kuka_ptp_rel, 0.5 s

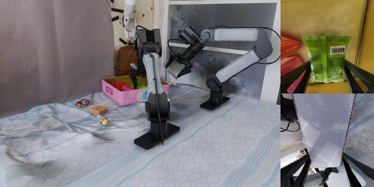R joints 17 41 39 -48 -19 69, 191 -113 165, 48 49 -73, -52 -51 -69, 76. L joints -40 139 124 -70 -1 -18, 380 -87 51, 9 -5 -99, -38 -92 2, 78. Camera -494 851 455, 65 -69 -33, -73 -69 0

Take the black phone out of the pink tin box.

R: PTP_REL {A1 0.00, A2 0.08, A3 0.14, A4 -0.05, A5 0.00, A6 0.00}
R: GRIP(34.5)
L: PTP_REL {A1 0.06, A2 0.33, A3 0.21, A4 -0.01, A5 0.15, A6 0.17}
L: GRIP(75.3)
